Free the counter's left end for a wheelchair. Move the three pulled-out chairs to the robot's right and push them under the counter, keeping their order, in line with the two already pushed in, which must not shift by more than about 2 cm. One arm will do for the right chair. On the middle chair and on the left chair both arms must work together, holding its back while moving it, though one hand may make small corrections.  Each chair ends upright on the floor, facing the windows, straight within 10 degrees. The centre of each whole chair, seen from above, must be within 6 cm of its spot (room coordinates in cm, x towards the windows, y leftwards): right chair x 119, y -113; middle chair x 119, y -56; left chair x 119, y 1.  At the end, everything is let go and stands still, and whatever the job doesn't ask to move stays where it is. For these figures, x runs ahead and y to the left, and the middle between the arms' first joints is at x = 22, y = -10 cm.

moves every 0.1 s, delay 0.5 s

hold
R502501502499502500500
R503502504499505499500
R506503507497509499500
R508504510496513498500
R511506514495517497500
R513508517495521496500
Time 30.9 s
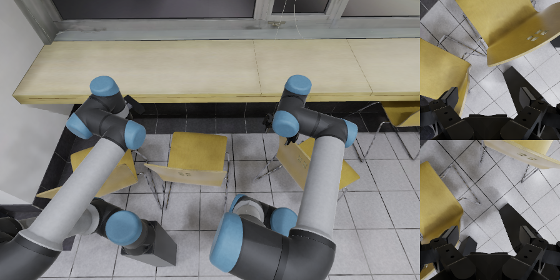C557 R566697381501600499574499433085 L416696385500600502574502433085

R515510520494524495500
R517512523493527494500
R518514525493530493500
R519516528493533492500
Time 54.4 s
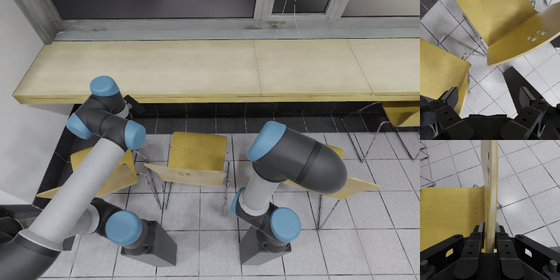C557 R617757374557581489465512407012 L416696385500600502574502433085

R503500503
R503500504
R503500503
R503500504
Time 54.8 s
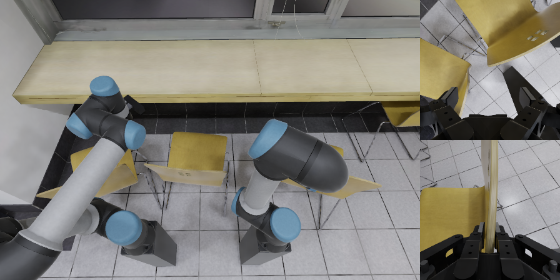C557 R618756375558581490466513407012 L416696385500600502574502433085

R503500504
R503500504
R504500504
R504499504501499501490
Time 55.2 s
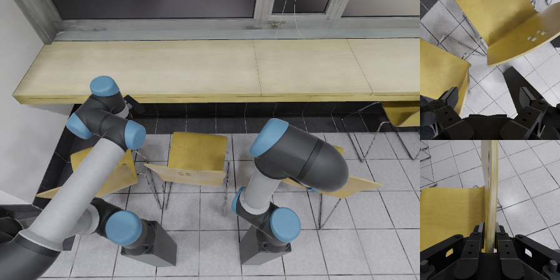C557 R619757375558581490466512407012 L416696385500600502574502433085

R504499504
R503499504
R502499504
R501499504
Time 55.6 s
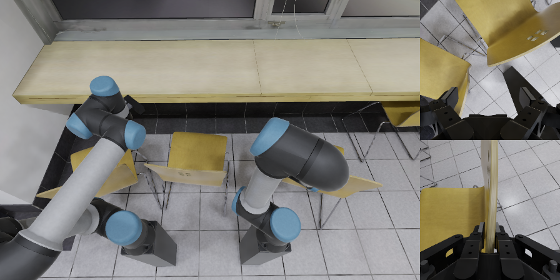C557 R620757375558581490466512407012 L416696385500600502574502433085

R501500503
R501500503
R500500503
R500500502
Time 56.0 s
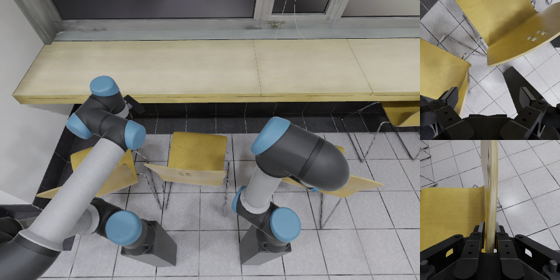C557 R621757375557581490467512407012 L416696385500600502574502433085

hold
hold
hold
hold
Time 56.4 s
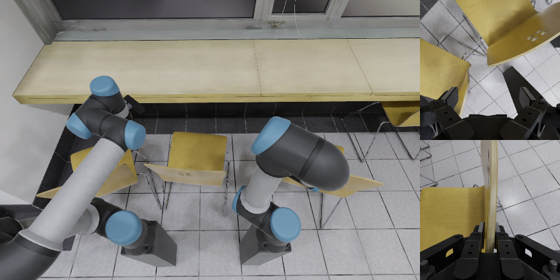C557 R621757375557581491467513407012 L416696385500600502574502433085

R501500501
R502500501500499500490
R504500501
R506500501
R507500502
R508500502500499500490
R510500503500498499490
R511500503
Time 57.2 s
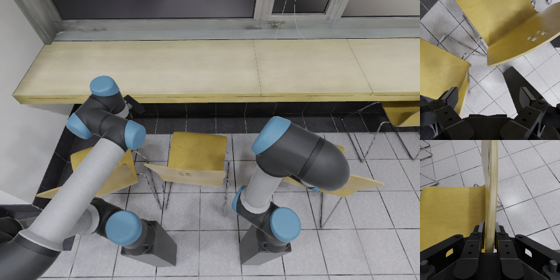C557 R621757376557582491467513406012 L416696385500600502574502433085

R512500503
R512500503499498500490
R512500504
R513500504
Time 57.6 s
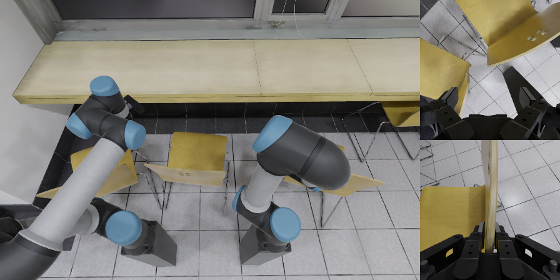C557 R623757376557582492468513406012 L416696385500600502574502433085

R513500504500498500490
R513500504
R513500504
R513500504
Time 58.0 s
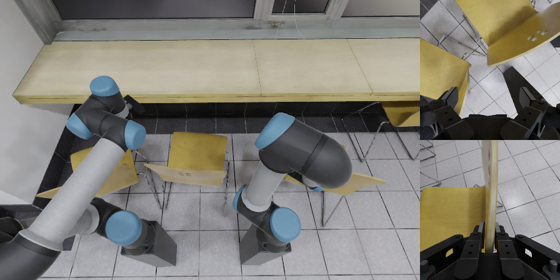C557 R626757377558581493470513406012 L416696385500600502574502433085

R513500505500498500490
R513500505
R513500505
R513500505
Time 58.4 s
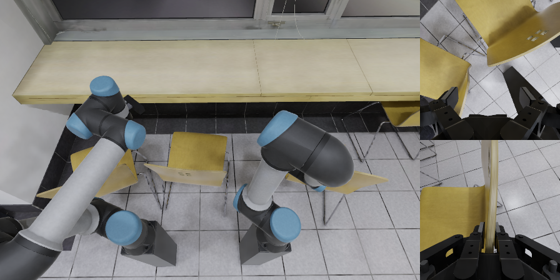C557 R629757378558581493471513405012 L416696385500600502574502433085

R512500505500498500490
R512500505
R512500505
R512500505
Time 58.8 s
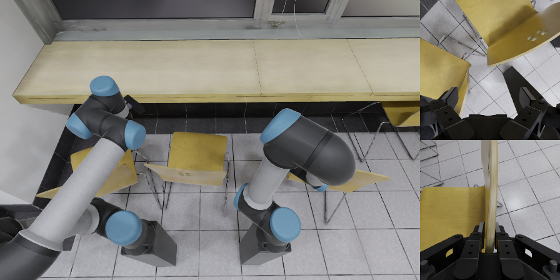C557 R632757379558581494472513405012 L416696385500600502574502433085

R513500505500498500490
R513500506
R513500506
R512500506
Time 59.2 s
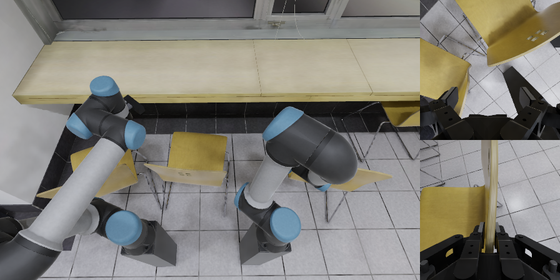C557 R635757380558581495473513404012 L416696385500600502574502433085

R512500506500498500490
R512500506
R512500506
R512500506
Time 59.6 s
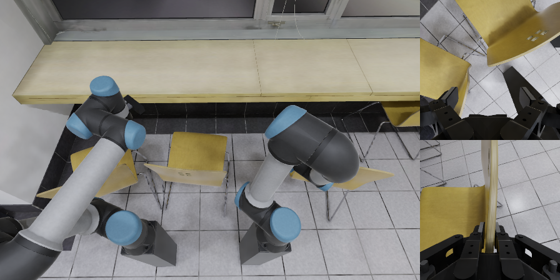C557 R639757381558582496475513404012 L416696385500600502574502433085

R512500507500498500490
R512500507
R512500507
R512500507
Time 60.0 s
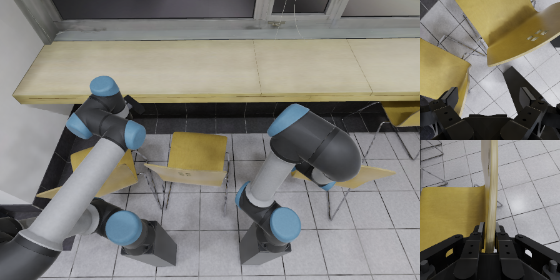C557 R641757383558582497476513404012 L416696385500600502574502433085

R512500507
R512500507500499500490
R511500507
R511500507500498500490
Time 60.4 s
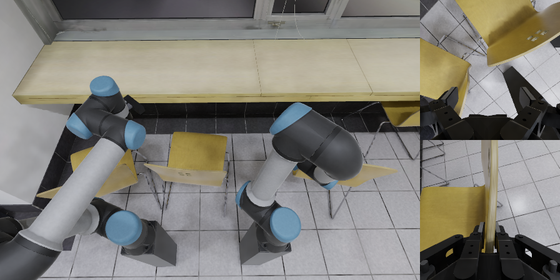C557 R644757384558582497477513404012 L416696385500600502574502433085

R508500505
R508500505
R507500505
R507500505
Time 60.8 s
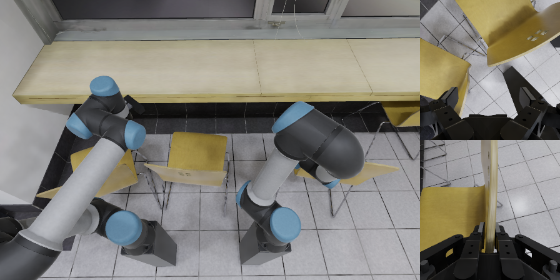C557 R647756386558582498478513403012 L416696385500600502574502433085

R507500505
R506500504
R506500504499499500490
R505501504
